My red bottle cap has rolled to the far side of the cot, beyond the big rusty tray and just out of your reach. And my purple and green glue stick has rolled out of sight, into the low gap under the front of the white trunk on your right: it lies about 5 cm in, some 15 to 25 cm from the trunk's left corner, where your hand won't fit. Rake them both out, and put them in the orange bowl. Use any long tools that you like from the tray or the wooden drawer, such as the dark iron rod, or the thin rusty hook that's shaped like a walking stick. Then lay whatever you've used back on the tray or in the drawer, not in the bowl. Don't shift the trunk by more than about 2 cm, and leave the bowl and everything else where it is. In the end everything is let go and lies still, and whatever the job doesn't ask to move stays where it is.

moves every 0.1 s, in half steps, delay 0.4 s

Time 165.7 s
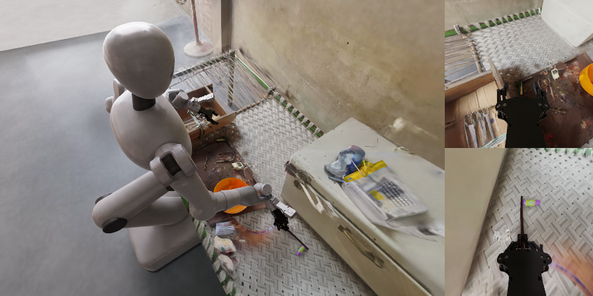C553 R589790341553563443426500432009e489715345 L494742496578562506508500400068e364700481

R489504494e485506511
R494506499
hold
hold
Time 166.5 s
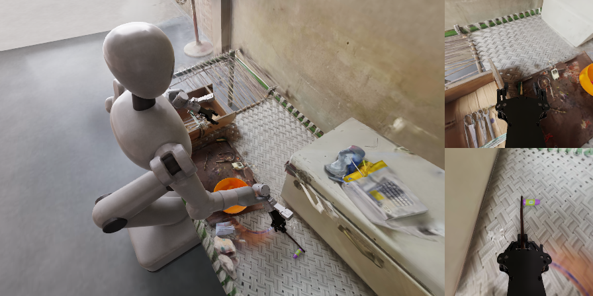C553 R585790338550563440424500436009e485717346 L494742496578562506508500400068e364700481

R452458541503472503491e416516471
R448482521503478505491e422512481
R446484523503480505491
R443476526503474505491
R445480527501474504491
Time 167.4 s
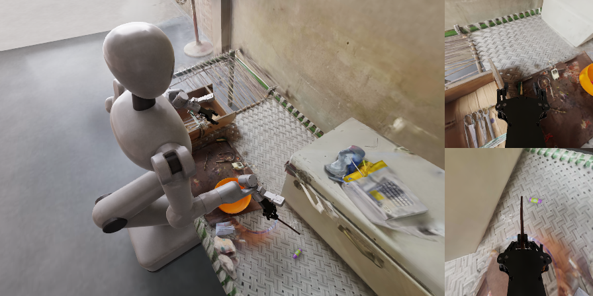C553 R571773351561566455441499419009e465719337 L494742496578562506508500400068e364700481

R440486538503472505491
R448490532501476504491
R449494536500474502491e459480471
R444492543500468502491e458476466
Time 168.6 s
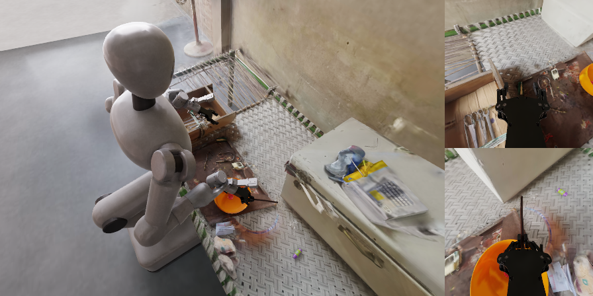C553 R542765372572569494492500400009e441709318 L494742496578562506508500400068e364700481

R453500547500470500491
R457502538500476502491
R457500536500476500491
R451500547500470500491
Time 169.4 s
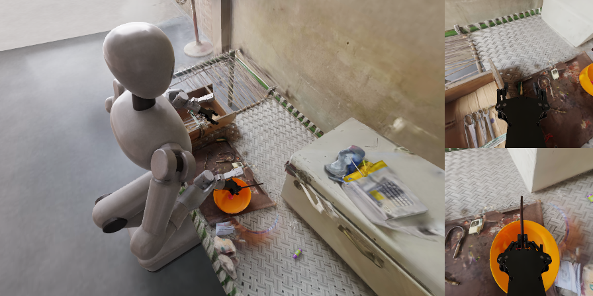C553 R525765389569569520528500404009e442703307 L494742496578562506508500400068e364700481

R455506529500478500491
R443508535502474498491
R442512532502476500491
R439514526500478500491
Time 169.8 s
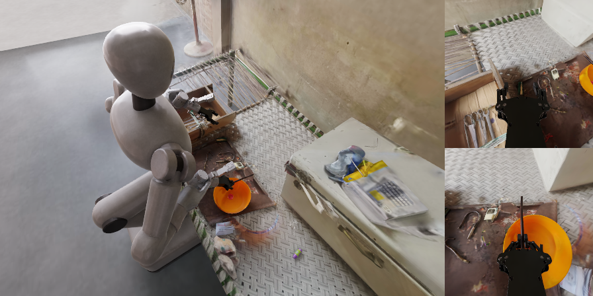C553 R516766396564569533546499411009e444700303 L494742496578562506508500400068e364700481

R434514529502476498491
R428518527502474498491
R456512515500486500491
R456514513502486500491
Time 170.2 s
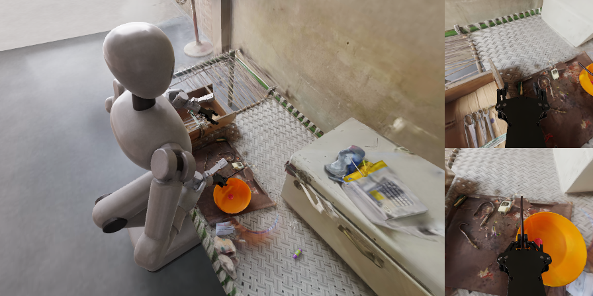C553 R506767403559568544560500420009e447699300 L494742496578562506508500400068e364700481

R442518520503478497491
R432524520502474498491
R443538516502482500491
R455552509500488498491
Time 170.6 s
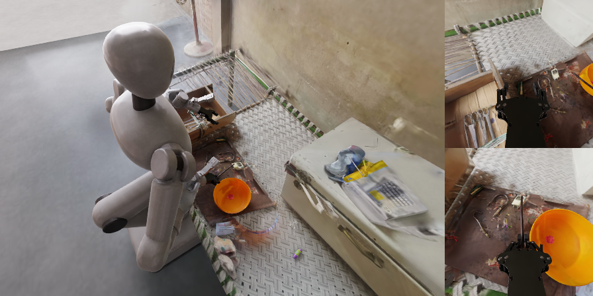C553 R495770408553566552570500429009e449698299 L494742496578562506508500400068e364700481

R466546507500492500491
R479540502
R490538500
R492536498
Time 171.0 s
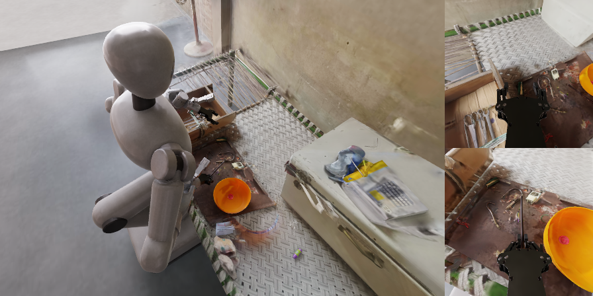C553 R484776411546565561580500439009e451698299 L494742496578562506508500400068e364700481

R494528501
R494522501
R494518501
R496512501
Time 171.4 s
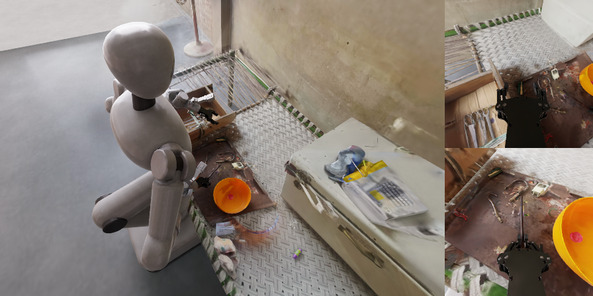C553 R480783411545565562581500441009e450700301 L494742496578562506508500400068e364700481

R498510502
R497512503
R497514503
R497512503
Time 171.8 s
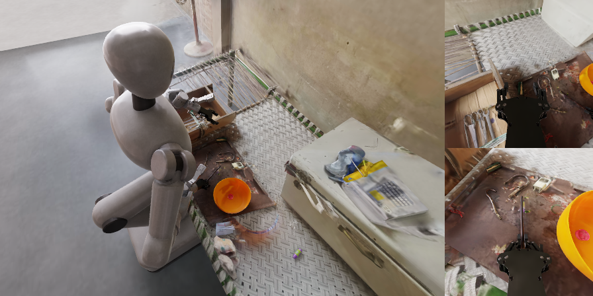C553 R480789410545565561581500441009e450702303 L494742496578562506508500400068e364700481

R500506502500500500525
R498502502500500500525
R498500502502500500521
R498502500500500500506
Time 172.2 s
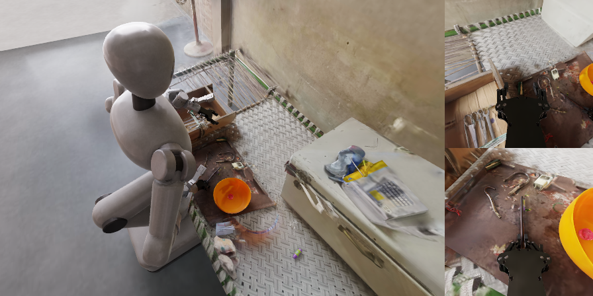C553 R480791410545565562581500441009e450702304 L494742496578562506508500400068e364700481

hold
hold
hold
hold
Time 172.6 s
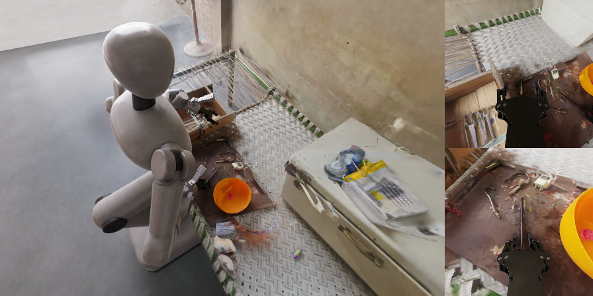C553 R480792411545564562581500441033e449703304 L494742496578562506508500400068e364700481

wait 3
R503456503497500503500
R509412506495500505500
R530384504497500503506
R540390494495500505506
R555422481497504503507
R561454472500506502500
R565472463496506501500
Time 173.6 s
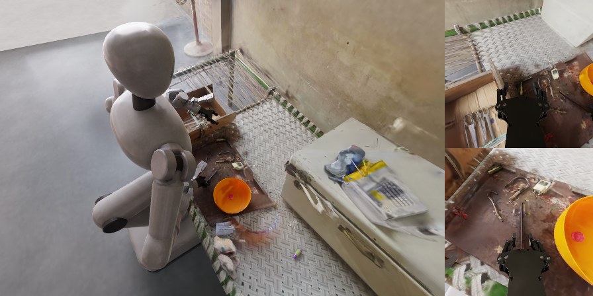C553 R480781411543568559581500442034e450700301 L494742496578562506508500400068e364700481

R542480478
R542486478500504500500
R552492468499506504500
R568490460498506502500
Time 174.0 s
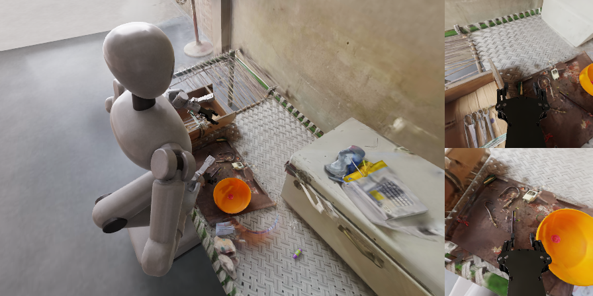C553 R490769406542572556580501440041e454695295 L494742496578562506508500400068e364700481

R544492475
R543492473498502500500
R549492464498504502500
R563490454498504500500e512474482
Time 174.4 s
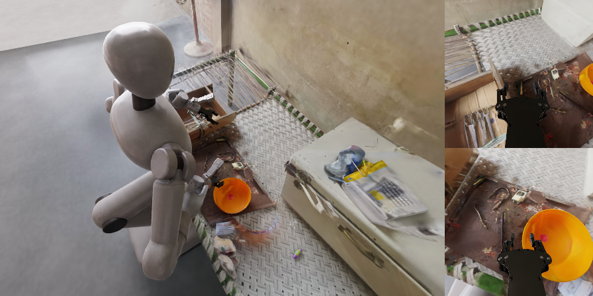C553 R498767401542574553578501437041e457692292 L494742496578562506508500400068e364700481

R541492472
R540496468498504500500
R546496459497504503500
R558496449495504503500
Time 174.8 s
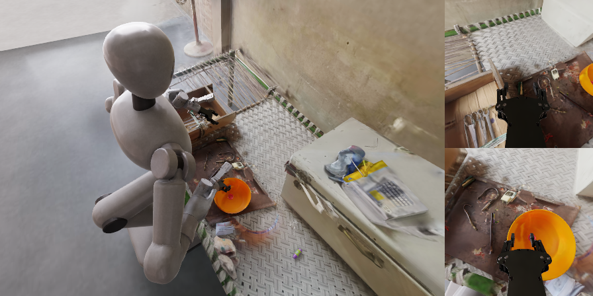C553 R509767394542575551576501435042e461688289 L494742496578562506508500400068e364700481

R540494468
R536496465496502499500
R542496456
R555496446496502501500
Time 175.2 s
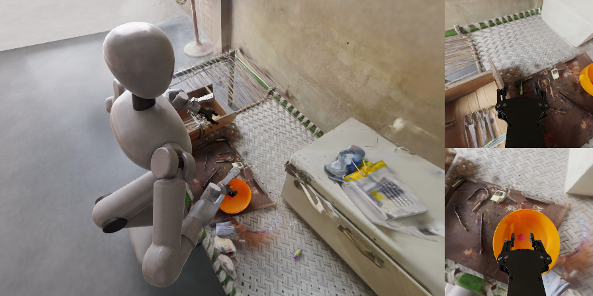C553 R518766386541577548574502433042e463683286 L494742496578562506508500400068e364700481

R536496465
R536496467498502502500
R542496458497502503500
R555496445496504501500
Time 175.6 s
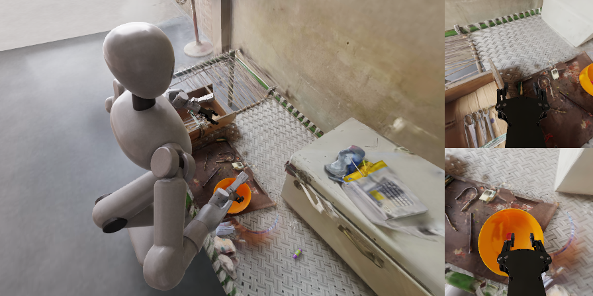C553 R526766377541579546573501432042e466679284 L494742496578562506508500400068e364700481

R536496465
R534498466498502500500
R544498458498502502500
R557498447496502501500
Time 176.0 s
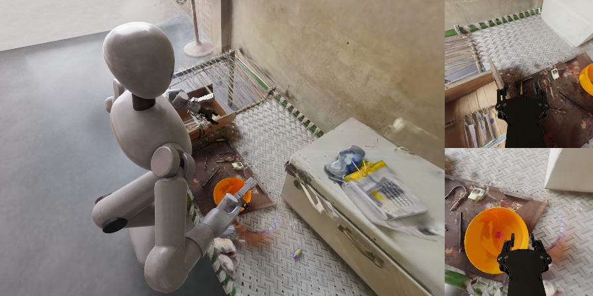C553 R534766369539581543572502430042e469675282 L494742496578562506508500400068e364700481

R536498467
R536500467496502501500e506500501
R544502458497502503500e510502502
R560498450498504500500
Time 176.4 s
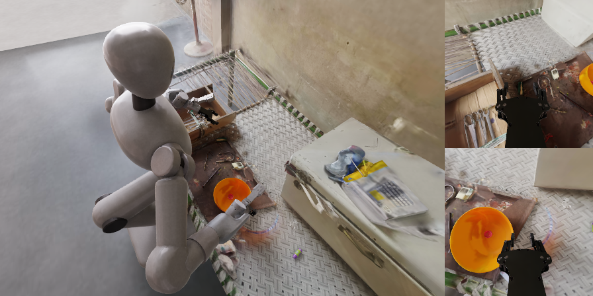C553 R542767360539583540570501429042e471672282 L494742496578562506508500400068e364700481

R540496468
R539498472498502500500
R547502463
R558504451498500500500
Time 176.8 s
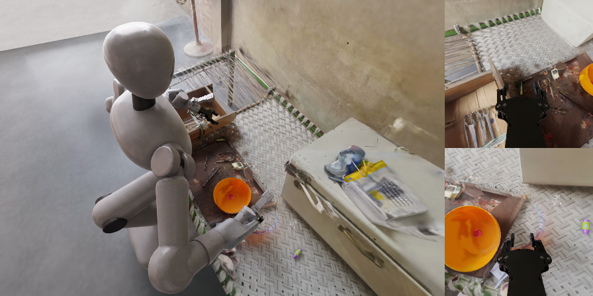C553 R548768353537585538569502428042e473671282 L494742496578562506508500400068e364700481

R537502469
R539502472
R545508465500500500500
R556510451
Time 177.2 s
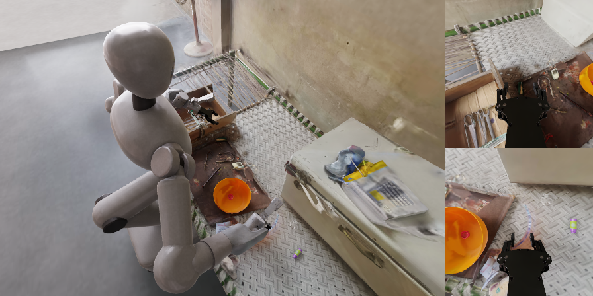C553 R558769343537586535568501427042e478670282 L494742496578562506508500400068e364700481

R539502474
R539504474498500500500
R547510465
R561510454e527522518
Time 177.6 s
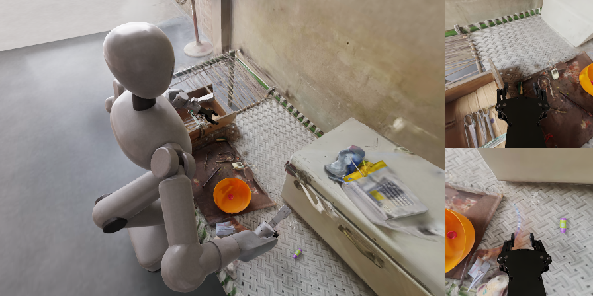C553 R566771335536587534568501426042e483669283 L494742496578562506508500400068e364700481

R543504473e515520514
R542504476500502498500
R547510465
R556510461498502498500
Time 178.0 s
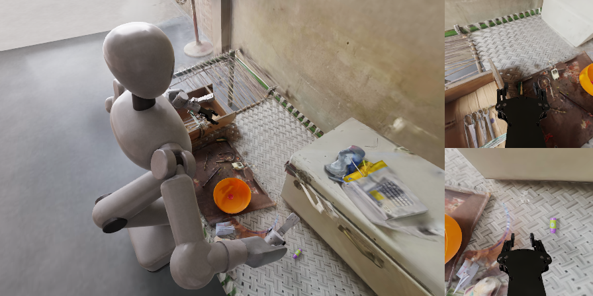C553 R574774326535588533567501426042e488670285 L494742496578562506508500400068e364700481

R544504477
R536502485
R532504483
R531504482500500500500
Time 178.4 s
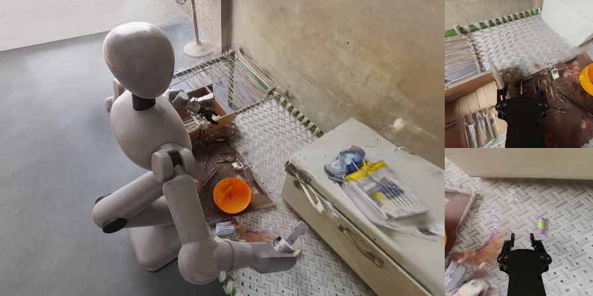C553 R582776318535588532567500425042e492675289 L494742496578562506508500400068e364700481

R527502488
R522500493
R517500496
R515502495
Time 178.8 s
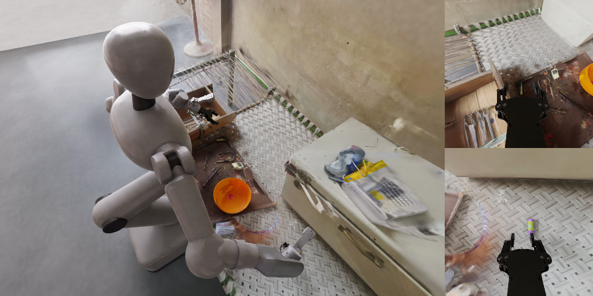C553 R587778314536588531566500425042e496678293 L494742496578562506508500400068e364700481

R515502495
R513500497
R513500497
R508500500
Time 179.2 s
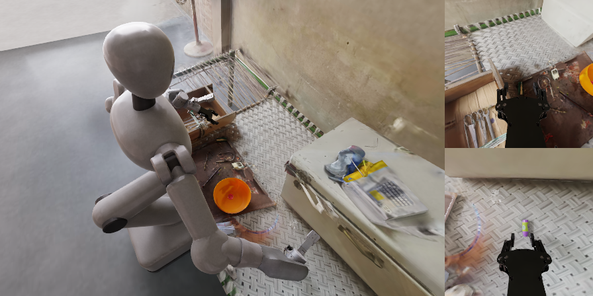C553 R591779310535588531566500425042e500681296 L494742496578562506508500400068e364700481

R505498503
R503498505
R501498504
R501498504
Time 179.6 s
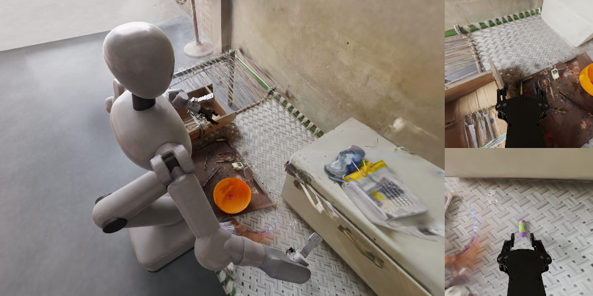C553 R593780308535588531566500425042e501682299 L494742496578562506508500400068e364700481

R501498504
hold
hold
hold
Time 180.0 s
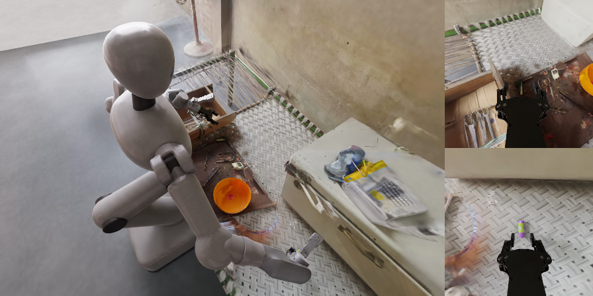C553 R594780308536588531566500424042e502682299 L494742496578562506508500400068e364700481

hold
R507518506
R510532508
R513534517
R513524513
R512520511
R507512508
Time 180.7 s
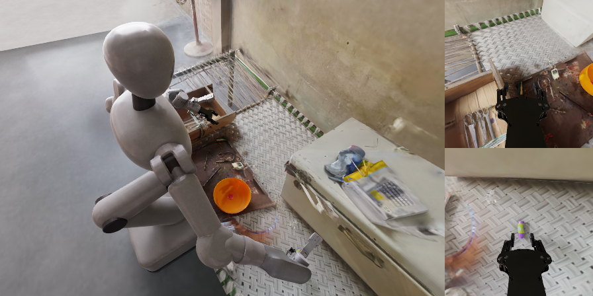C553 R594782309535588531566499425042e503684301 L494742496578562506508500400068e364700481

R505510507
R503512503
R503514505
R503514505
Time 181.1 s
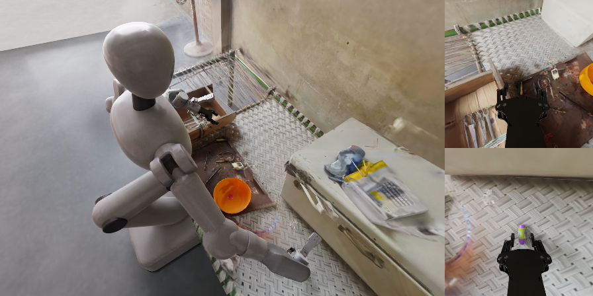C553 R596787311536588531566500425042e507687308 L494742496578562506508500400068e364700481

R503514505
R503508505
R500500500
R500500500
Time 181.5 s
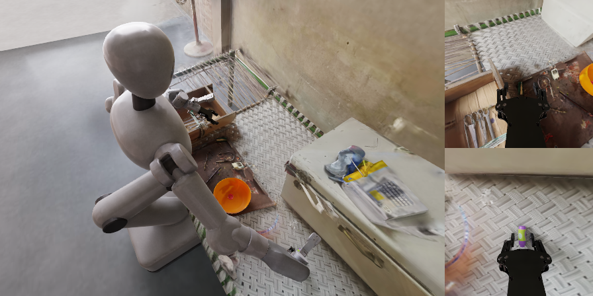C553 R596789311536588531566500425042e509688311 L494742496578562506508500400068e364700481

hold
hold
hold
hold
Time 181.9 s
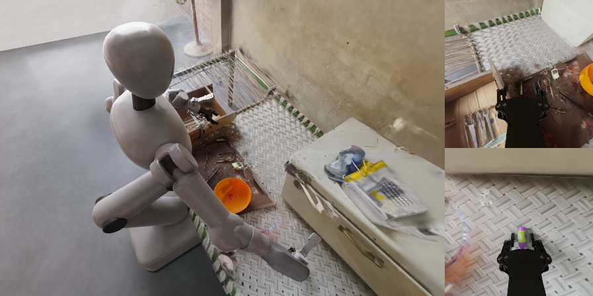C553 R597790311536588531566500425042e511689314 L494742496578562506508500400068e364700481

R500500500500500500467
R500500500500500500467
R500500500500500500477
R500500500500500500492
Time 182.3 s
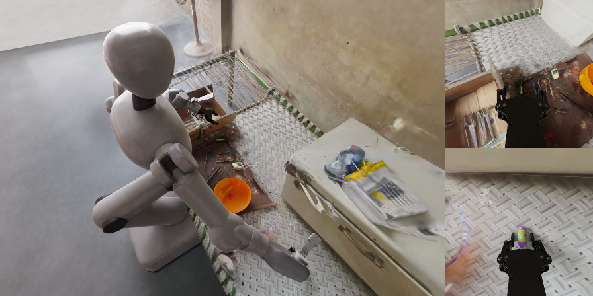C553 R597790311536588531566500425042e511689314 L494742496578562506508500400068e364700481

R500500500500500500492
R500500500500500500492
hold
hold
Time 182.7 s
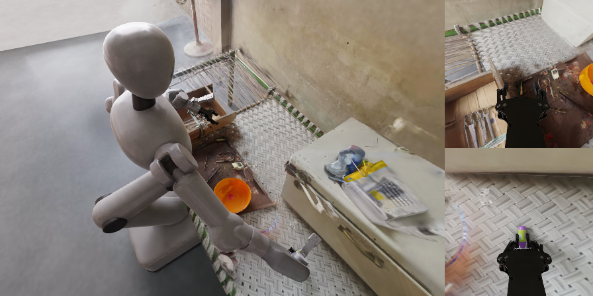C553 R597790311536588531566500425018e511689314 L494742496578562506508500400068e364700481

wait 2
R490472498
R481458502
R461432491
R448446513
R441466526493496503490
R434484541495496505490
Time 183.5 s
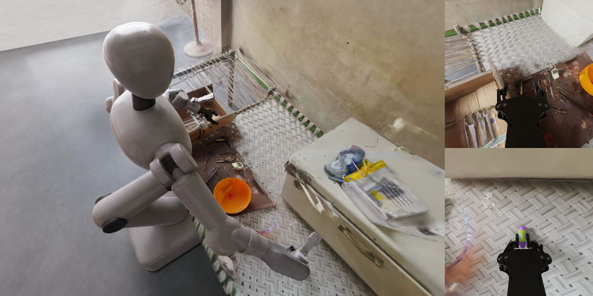C553 R597787312536588532566501424018e507687308 L494742496578562506508500400068e364700481

R458488524
R462494524
R455492537
R444488549497498503490
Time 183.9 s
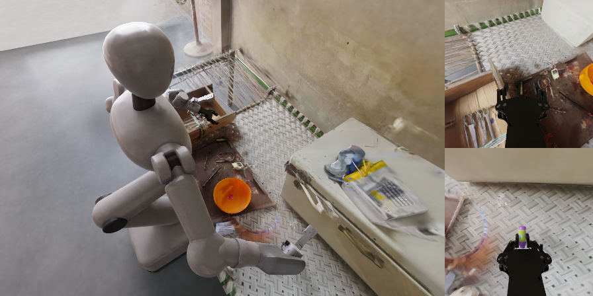C553 R589777315536588531565500424018e497679294 L494742496578562506508500400068e364700481

R461494528
R465494531
R457490540
R446488552498500502490
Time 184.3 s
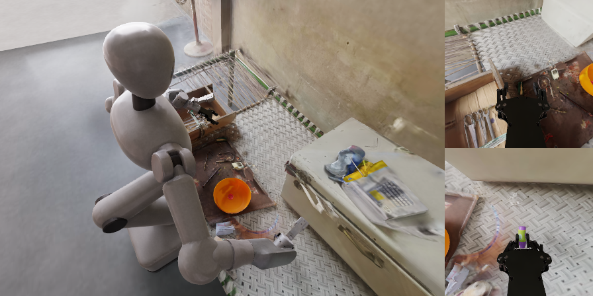C553 R581775323535588531566500425018e492674288 L494742496578562506508500400068e364700481

R463494531e477508495
R464494535e474514496
R456490544500500502490
R445488554
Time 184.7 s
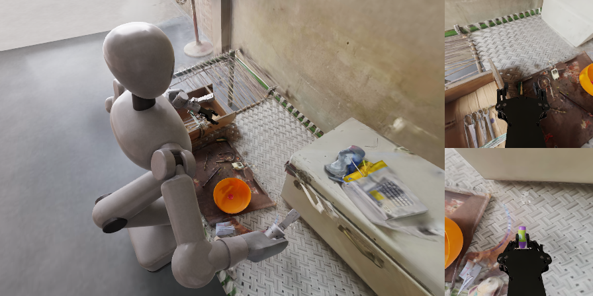C553 R571773332534590529566499425018e488671285 L494742496578562506508500400068e364700481

R468490534
R466492534
R458490542498500502490
R447488554
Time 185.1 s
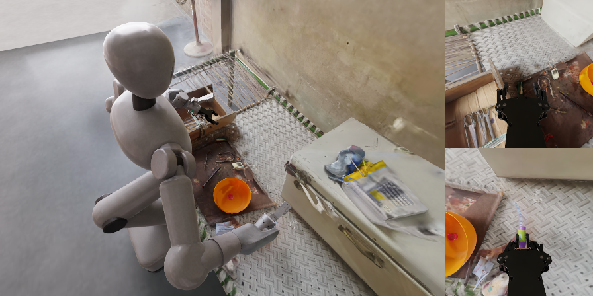C553 R563771340533590528566499425018e483673284 L494742496578562506508500400068e364700481

R468490536
R466494535
R454496541498500502490e476530509
R443494555e473534512
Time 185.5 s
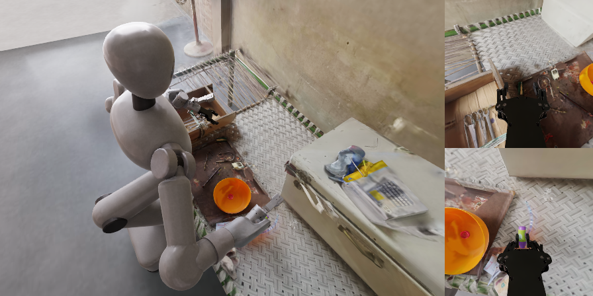C553 R554769348532591527566499425018e479675284 L494742496578562506508500400068e364700481

R469492538
R465494537500500502490
R456496542
R444496557
